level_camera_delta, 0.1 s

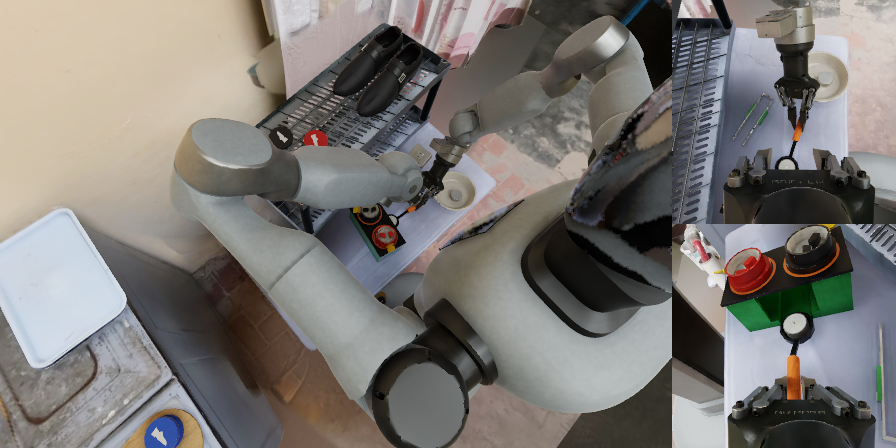R 268 1050 444, -39 75 -54, -46 34 82, 17. L 197 855 399, 29 91 31, 73 0 -68, 50. Camera 1091, 0 94 34, 100 0 0

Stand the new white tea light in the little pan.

R476499484499500500483 L500500500500500500501
